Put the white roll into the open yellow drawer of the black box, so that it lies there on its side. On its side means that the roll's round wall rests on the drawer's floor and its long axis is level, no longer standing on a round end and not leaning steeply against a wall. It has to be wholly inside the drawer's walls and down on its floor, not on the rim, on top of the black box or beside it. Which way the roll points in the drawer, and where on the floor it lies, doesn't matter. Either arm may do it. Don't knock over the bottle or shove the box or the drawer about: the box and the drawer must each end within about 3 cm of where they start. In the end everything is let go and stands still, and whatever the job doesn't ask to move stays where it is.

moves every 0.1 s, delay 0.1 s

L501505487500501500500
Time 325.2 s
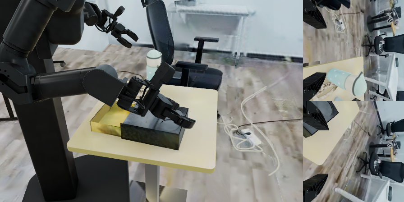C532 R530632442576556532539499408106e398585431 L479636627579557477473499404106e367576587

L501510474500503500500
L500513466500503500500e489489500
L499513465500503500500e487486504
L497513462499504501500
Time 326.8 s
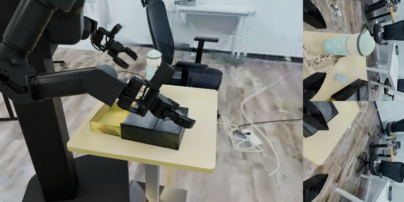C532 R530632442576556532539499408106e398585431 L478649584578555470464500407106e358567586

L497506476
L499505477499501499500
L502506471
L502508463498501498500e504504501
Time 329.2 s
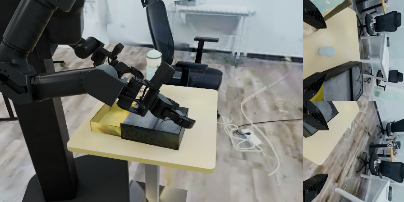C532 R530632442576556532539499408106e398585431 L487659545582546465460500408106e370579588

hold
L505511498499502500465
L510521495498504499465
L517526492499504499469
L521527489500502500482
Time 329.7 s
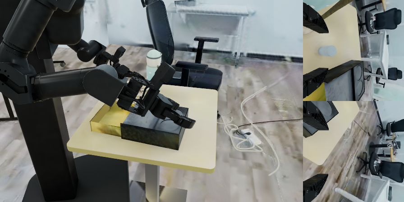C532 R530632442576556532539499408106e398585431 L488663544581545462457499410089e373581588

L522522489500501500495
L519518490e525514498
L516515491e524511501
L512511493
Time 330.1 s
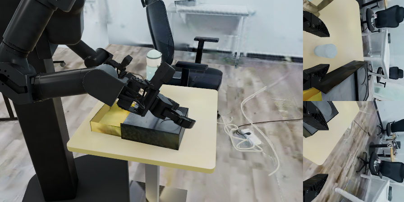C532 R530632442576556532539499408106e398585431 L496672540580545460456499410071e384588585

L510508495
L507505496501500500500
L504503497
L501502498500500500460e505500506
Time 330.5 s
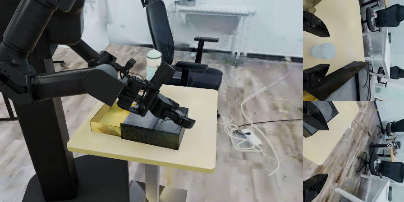C532 R530632442576556532539499408106e398585431 L500676538580545460455500410071e389591584

L500501499500500500460e504500507
L500500499500501500460
L500500499500501500460
L500500500500501500464
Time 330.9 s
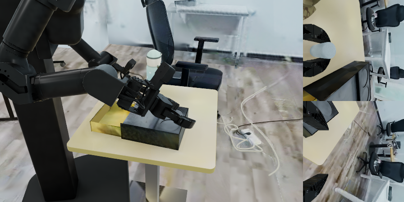C532 R530632442576556532539499408106e398585431 L501676538580545460456500410037e390591585

L500500500500500500465
L500500500500500500466
hold
L500490500500499501490
L500479500500499503490
L500462500497497505490
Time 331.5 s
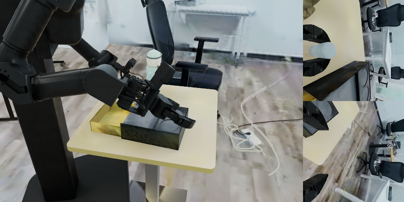C532 R530632442576556532539499408106e398585431 L500674538579547460456499410036e389590586

L500451500495494507490
L500466499496496504490
L500486498
hold
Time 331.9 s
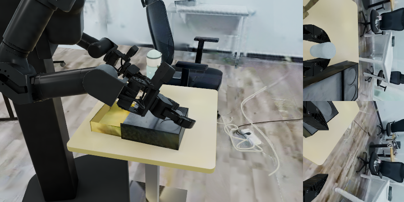C532 R530632442576556532539499408106e398585431 L501661538578550462461492408036e382586589

hold
hold
L496497501498497503490
L493495502496494506490
L487493502494493509490
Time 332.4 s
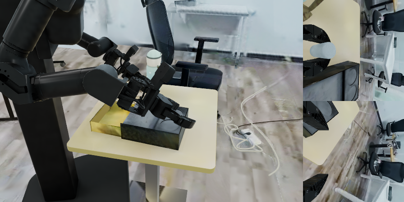C532 R530632442576556532539499408106e398585431 L499661538577552464464489408036e380585589

L482494501494492512490
L481493501495491514490
L481491500494491515490
L481490499495492516490e493497494
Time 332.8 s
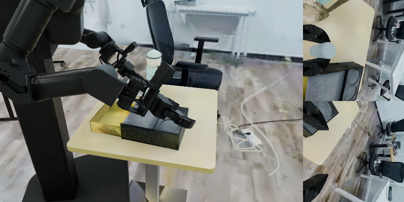C532 R530632442576556532539499408106e398585431 L491659539570564468478476405036e375583586

L481490499496492516490e497500492
L482489495496493516490
L481490494496492517490
L483490492496493516490
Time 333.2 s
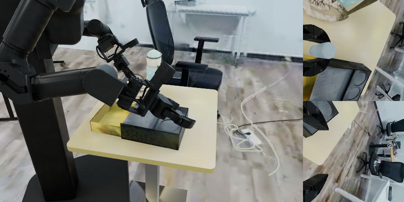C532 R530632442576556532539499408106e398585431 L481657537554579470497467406036e374583580

L485490490496493516490e513511471
L486491488496493516490e519512467
L487493487496494516490
L487495483496494518490
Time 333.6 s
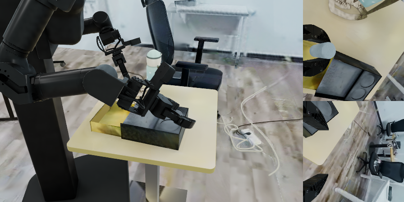C532 R530632442576556532539499408106e398585431 L473653532535589470515463408036e378588567

L485498484497495519490e522512504
L486499479496496519490e520510504
L484501478497497518490
L485502477497497518490
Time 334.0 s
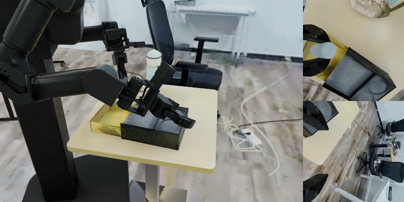C532 R530632442576556532539499408106e398585431 L467651526515594468530465411036e386592566

L486501474497497519490e536506574
L484507478500499519490e550504577
L482511477500500519490e554501550
L485520479502501517490
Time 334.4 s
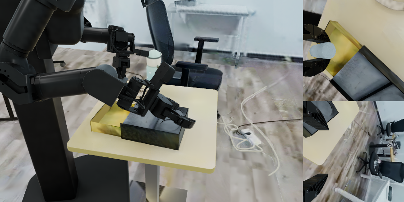C532 R530632442576556532539499408106e398585431 L460653515487592464546473415036e401594586

L488526481503500515490
L491522483502499511490
L494525490501500506490
L495528493501500504490e519500503
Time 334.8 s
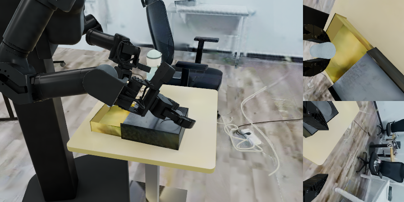C532 R530632442576556532539499408106e398585431 L455662508471589466550484415036e413596587

L495527496502500503490e521499507
L497522498502500502490
L497517497
L498514497
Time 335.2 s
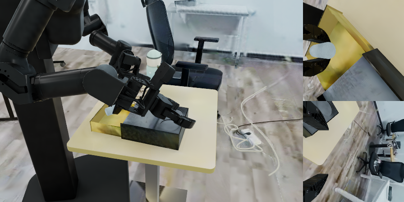C532 R530632442576556532539499408106e398585431 L453672506467589467552488415036e418595587

L499511498e514498506
L499509499e515497508
L500508502
L499507500
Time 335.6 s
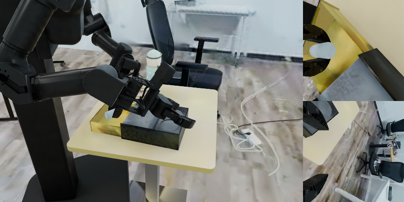C532 R530632442576556532539499408106e398585431 L453676505467589467552487415036e422595589

L499507499
L500506499e509498503
L500506498e511498504
L501505502
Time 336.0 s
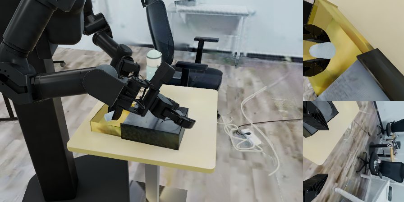C532 R530632442576556532539499408106e398585431 L452678505467588467552487415036e423595589

L499502501
hold
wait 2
L500500500501500500519
L500500500501500500519
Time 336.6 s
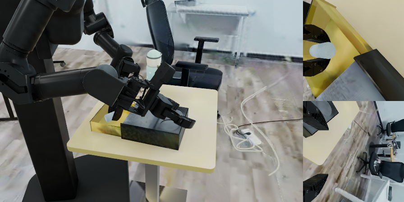C532 R530632442576556532539499408106e398585431 L452679505467589467552488415036e425594589

L500499500500501500516
L501499499500501500507
L501499500
L500499500e507497506
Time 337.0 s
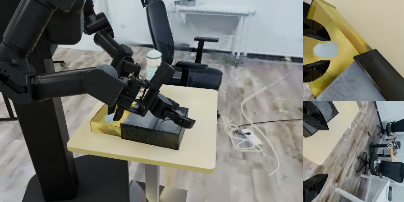C532 R530632442576556532539499408106e398585431 L453679505467589468551488415052e425594589

L502486501e506496511
L505473504
L507458502
L509450504
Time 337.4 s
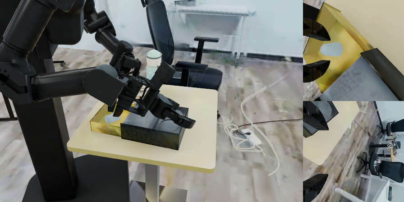C532 R530632442576556532539499408106e398585431 L454671506467589469551489414052e427593593

L509447503
L509448503e513491518
L505469501e513492514
L503491501
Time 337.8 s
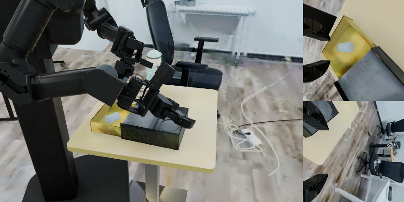C532 R530632442576556532539499408106e398585431 L457652508467589468551488415052e428591597

L497500500
L498500500
hold
hold
hold
